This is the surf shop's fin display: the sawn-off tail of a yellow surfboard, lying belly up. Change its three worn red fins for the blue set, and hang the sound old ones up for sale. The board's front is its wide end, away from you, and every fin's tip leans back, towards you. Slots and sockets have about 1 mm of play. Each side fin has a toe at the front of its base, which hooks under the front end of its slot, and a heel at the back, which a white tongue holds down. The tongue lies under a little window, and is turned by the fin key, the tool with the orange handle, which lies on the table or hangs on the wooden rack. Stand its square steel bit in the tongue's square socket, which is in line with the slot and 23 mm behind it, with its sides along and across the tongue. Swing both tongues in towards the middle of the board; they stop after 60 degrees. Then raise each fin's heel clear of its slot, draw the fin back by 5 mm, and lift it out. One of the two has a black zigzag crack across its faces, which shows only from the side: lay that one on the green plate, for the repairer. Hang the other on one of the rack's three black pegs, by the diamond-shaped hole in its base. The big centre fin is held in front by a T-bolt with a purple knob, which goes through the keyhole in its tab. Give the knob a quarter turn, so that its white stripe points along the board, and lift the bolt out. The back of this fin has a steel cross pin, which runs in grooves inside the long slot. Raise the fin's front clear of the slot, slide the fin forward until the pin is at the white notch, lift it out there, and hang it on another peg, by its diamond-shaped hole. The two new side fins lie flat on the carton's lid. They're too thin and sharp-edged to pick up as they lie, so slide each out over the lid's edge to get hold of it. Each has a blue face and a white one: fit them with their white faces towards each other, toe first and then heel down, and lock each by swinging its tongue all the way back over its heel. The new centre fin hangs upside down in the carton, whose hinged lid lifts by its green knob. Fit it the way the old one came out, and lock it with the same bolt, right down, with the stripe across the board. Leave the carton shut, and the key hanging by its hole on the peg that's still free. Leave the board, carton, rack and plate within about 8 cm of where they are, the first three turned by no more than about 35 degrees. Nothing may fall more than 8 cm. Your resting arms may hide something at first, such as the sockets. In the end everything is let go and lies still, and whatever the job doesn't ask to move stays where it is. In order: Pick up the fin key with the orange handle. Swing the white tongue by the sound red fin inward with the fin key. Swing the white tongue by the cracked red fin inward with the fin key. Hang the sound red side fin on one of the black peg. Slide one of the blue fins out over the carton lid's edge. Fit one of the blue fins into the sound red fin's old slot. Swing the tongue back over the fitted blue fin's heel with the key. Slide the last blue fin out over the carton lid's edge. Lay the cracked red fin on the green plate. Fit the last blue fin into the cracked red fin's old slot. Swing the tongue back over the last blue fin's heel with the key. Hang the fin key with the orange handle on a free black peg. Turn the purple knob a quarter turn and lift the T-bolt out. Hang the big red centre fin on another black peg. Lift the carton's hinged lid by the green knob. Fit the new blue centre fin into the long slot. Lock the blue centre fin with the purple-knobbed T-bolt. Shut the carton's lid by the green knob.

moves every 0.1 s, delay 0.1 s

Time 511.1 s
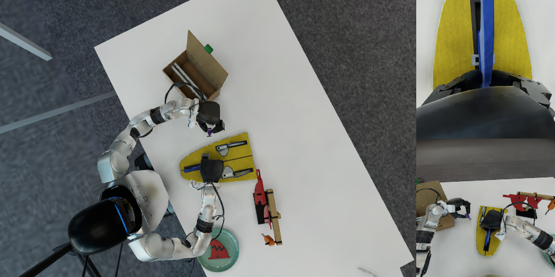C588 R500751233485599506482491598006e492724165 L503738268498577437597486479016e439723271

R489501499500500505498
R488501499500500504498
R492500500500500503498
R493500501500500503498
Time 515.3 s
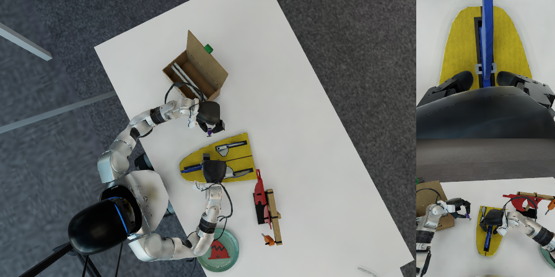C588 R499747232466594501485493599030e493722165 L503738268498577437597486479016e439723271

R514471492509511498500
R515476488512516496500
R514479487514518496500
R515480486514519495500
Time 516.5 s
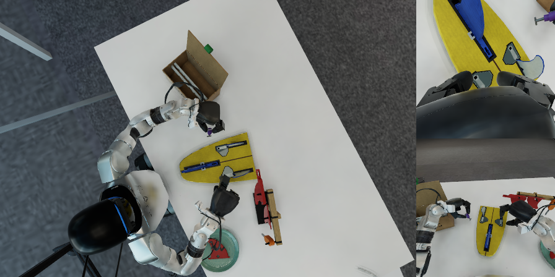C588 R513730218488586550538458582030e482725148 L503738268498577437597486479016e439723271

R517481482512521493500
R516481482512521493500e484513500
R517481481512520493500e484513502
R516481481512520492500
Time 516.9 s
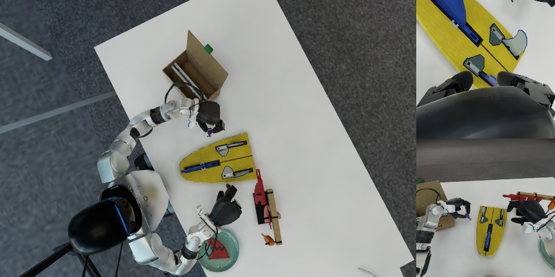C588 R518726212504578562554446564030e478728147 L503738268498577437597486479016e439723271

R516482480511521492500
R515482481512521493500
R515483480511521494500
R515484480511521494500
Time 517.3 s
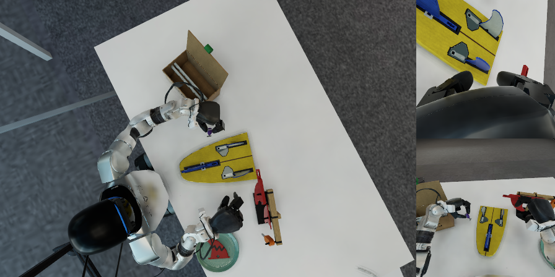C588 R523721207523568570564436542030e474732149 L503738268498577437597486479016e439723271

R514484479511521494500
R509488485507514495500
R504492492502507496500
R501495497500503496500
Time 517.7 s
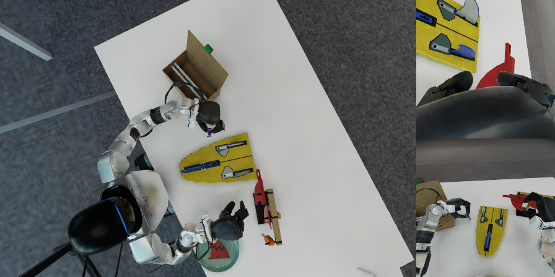C588 R527717202538560571569431522030e473734152 L503738268498577437597486479016e439723271

R500495498500502496500
R499495499500501496500
R499496500499500497500
R499496500499500497500
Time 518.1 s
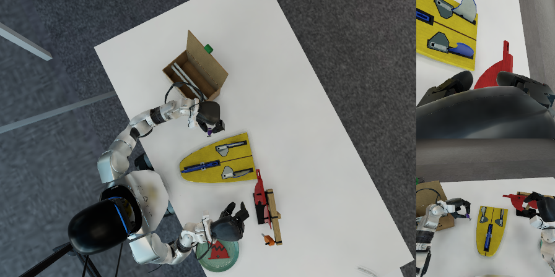C588 R528717201540559570569430520031e473734152 L503738268498577437597486479016e439723271

R499496500499500497500
R499496500499500497500
R499496500499500497500
R499496500499500497500
R499496500499500497500
R499496500499500497500
R499496500500500497500
R499497500
R499498500
hold
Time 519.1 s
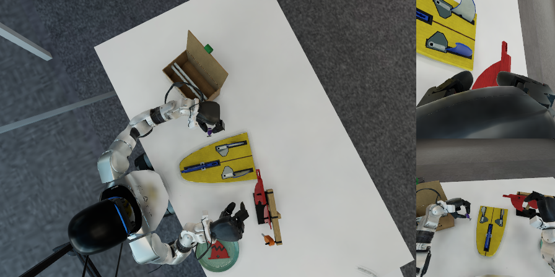C588 R527716201541559570567429521031e473734152 L503738268498577437597486479016e439724271

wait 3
L502501485507500499490
L505502470514501499490
L504503471514501499490
L504503469515500499490
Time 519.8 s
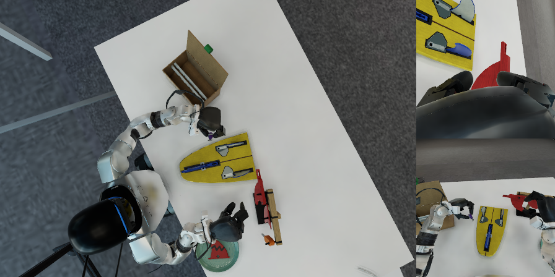C588 R527716201541558570566428520031e473734152 L504738262498583444596486477016e439725269

L504505466517500499490
L504504470515500499490
L503505471516500500490
L505504467518500499490
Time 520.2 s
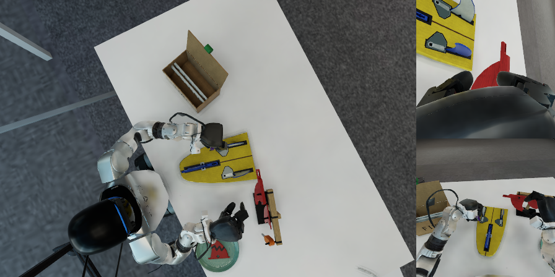C588 R527716201541558570566428520031e473734152 L506739251499591459596490474016e442728265

L504503471515500499490
L503503474515499499490
L503503477513499499490
L503502475513500499490
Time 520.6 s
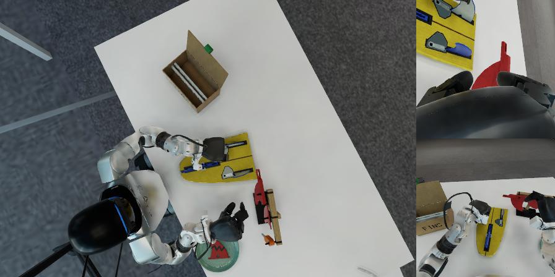C588 R527716201541558570567428520031e473734152 L507739243499596473596493473016e446729262

L502503481511500499490
L501503488508500499490
L500507494504500500490
L500509498
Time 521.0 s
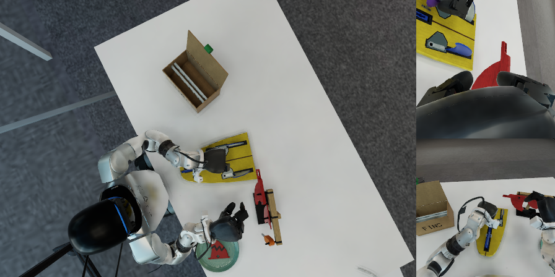C588 R527716201541558570567428520031e473734152 L508740236500599486595496470016e450730258

L500510498
L500510498
L500510498
L500510498
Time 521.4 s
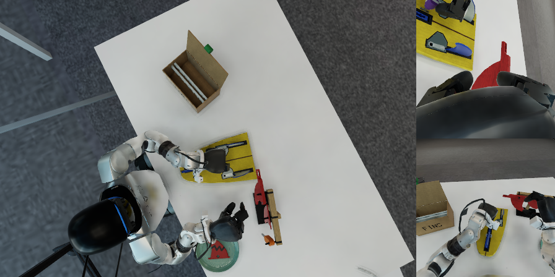C588 R527716201541558570567428520031e473734152 L508743236499599486596497471016e449730257

L499509498
L499506498
L499503497
L500502498
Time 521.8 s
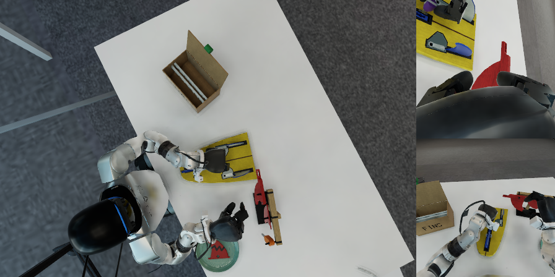C588 R527716201541558570567428520031e473734152 L508745236500599486596496471016e448731257

L499502498
L499502498
L500502498
L500502498
L499502498
L499501497
L499501497
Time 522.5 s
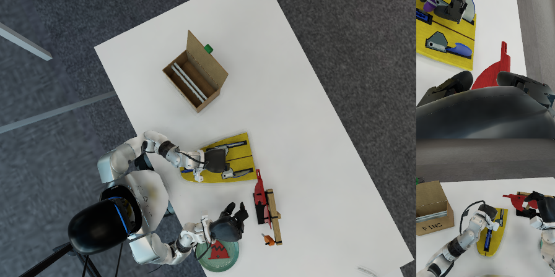C588 R527716201541558570567428520031e473734152 L508745236500599487596497471016e448731257

L499501497
L499501497
L499501497
hold
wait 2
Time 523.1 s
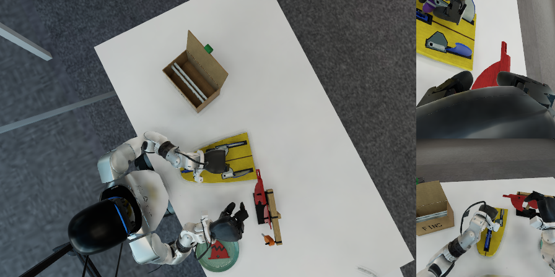C588 R527716201541558570567428520031e473734152 L508745235500599487595496470016e448731256

hold
L500502500
L500504500
L501505500
L501506500
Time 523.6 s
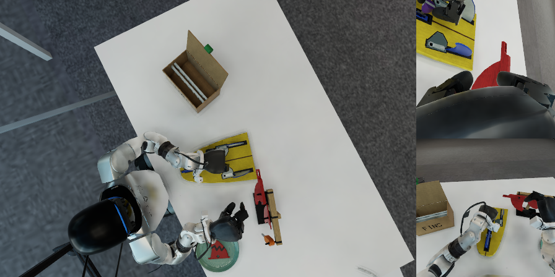C588 R527716201541558570567428520031e473734152 L508746235500599487596496471016e448732256

L500505500501500499490
L500504500
L500503500501500498490
L500503501501500497490
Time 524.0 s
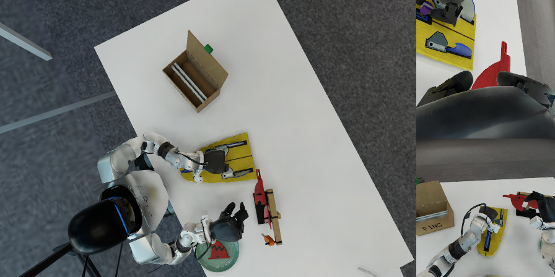C588 R527716201541558570567428520031e473734152 L508747235500599487596496471016e447732256

L500503500
L500502500
L500502501501500497490
L499503501501500497490
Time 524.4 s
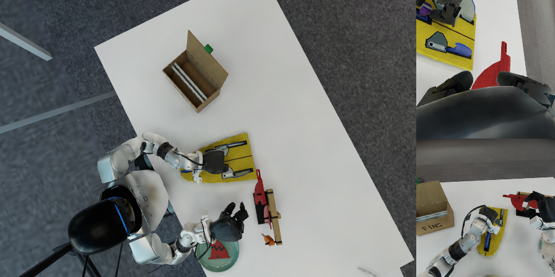C588 R527716201541558570567428520031e473734152 L508748235503599488595494471016e446733256

L499503500501500497490
L499502500501500497490
hold
hold
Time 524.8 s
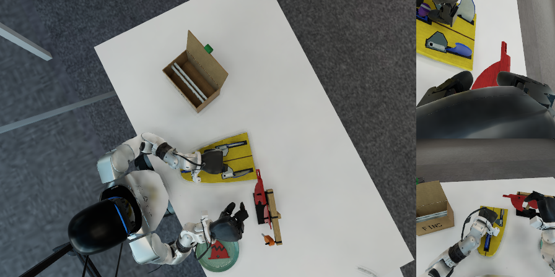C588 R527716201541558570567428520031e473734152 L507749235506599489595491471016e444734255

hold
hold
L500502501
L500504501
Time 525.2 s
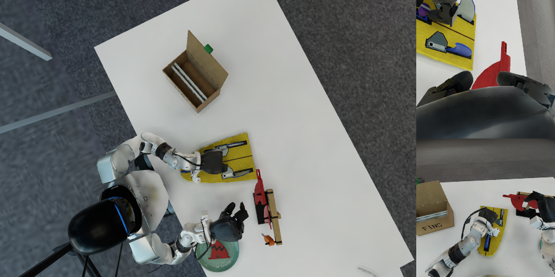C588 R527716201541558570567428520031e473734152 L507749235506599489595490471016e444734255

L500505500500500499490
L500506500
L500506501
L500506501
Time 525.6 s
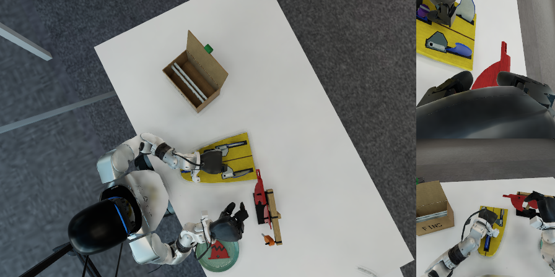C588 R527716201541558570567428520031e473734152 L507751235508599489595489471016e443734255

L499506500
L499506500500500499490
L500504500
L499504500
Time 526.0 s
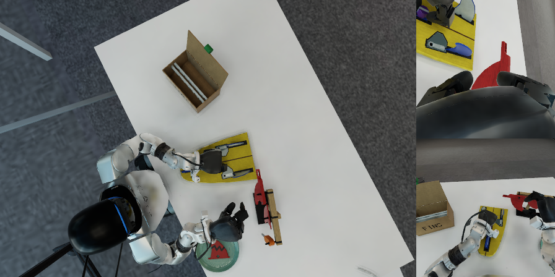C588 R527716201541558570567428520031e473734152 L508752235509599489595488471016e442735255

L499504500
L499504501
L499504500
L499504500
L499504501
L499504501
L499504501
L498504500
L498504501
L499504501
L499504500
L499503500501507502490
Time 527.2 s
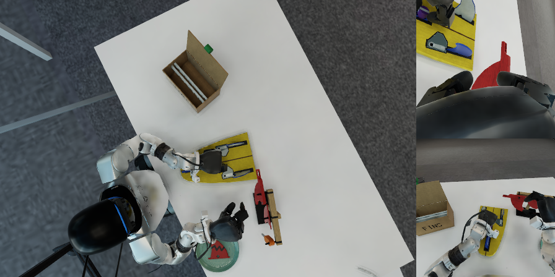C588 R527716201541558570567428520031e473734152 L508752235510599489595487471016e442735255

L499503500501514502490
L499503500500519502490
L499503500500520502490
L499503500500520502490
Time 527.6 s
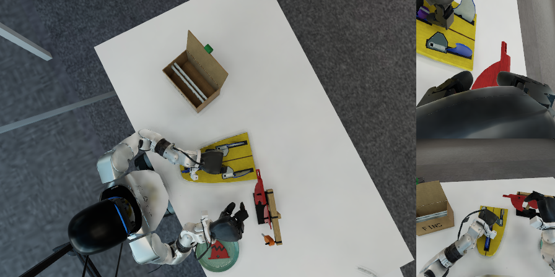C588 R527716201541558570567428520031e473734152 L508752235509599489588487455016e442732259

L498503499500520501490
L498503499499520501490
L498504499499520501490
L498504500500520502490
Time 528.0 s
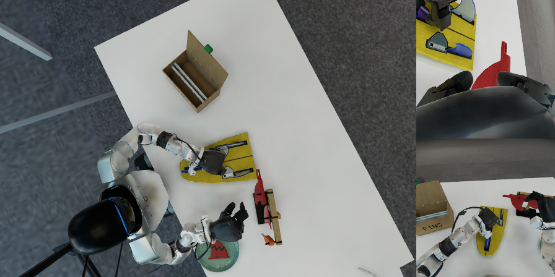C588 R527716201541558570567428520031e473734152 L508752235508599488575486435016e444728264

L498504500500520501490
L497504500500520501490
L497503500500520501490
L497504500500512502490
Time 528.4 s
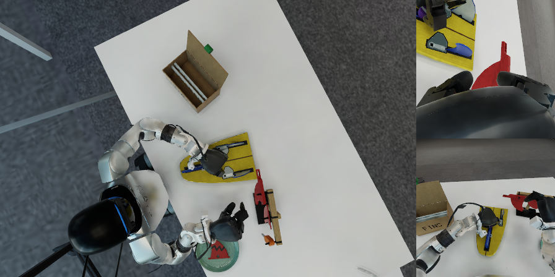C588 R527716201541558570567428520031e473734152 L509752234507599488556486418016e446724268

L497504500500505503490
L497503501
L497503501
L498503501
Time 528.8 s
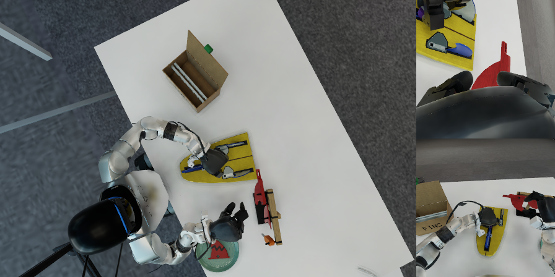C588 R527716201541558570567428520031e473734152 L509752234506599488550486414016e449721268

L498503501
L498503501
L498503501
L498503501
L498503501
L498503501
L498503501
L498503501
L498502501500508502490
L499502500501516501490
L498503500502522501490
L498503501502523500490
L497503501502523500490
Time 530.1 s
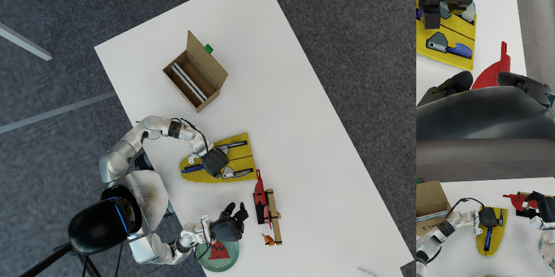C588 R527716201541558570567428520031e473734152 L509752234505599489532488406016e453717268

L498503501502523500490
L498503501503522500490
L498503502504522500490
L498503503504522500490
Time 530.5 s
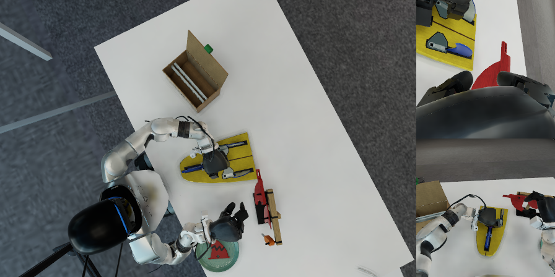C588 R527716201541558570567428520031e473734152 L508752233505599491502491400016e461710264

L498504503505522499490
L498504504505521499490
L499503504505521499490
L499503504504513500490
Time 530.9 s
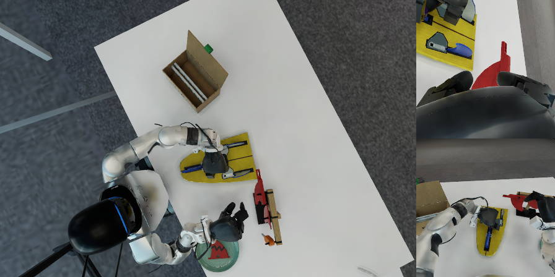C588 R527716201541558570567428520031e473734152 L508752233505600494474495404016e468705257

L500503505503505500490
L499503504
L500503504
L500502503
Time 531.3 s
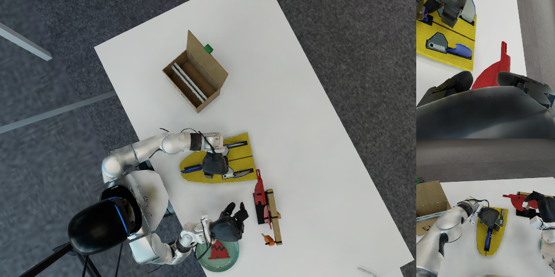C588 R527716201541558570567428520031e473734152 L508752233505600494465496406016e471704252

L500502504
L500502504
L501502504
L501502504
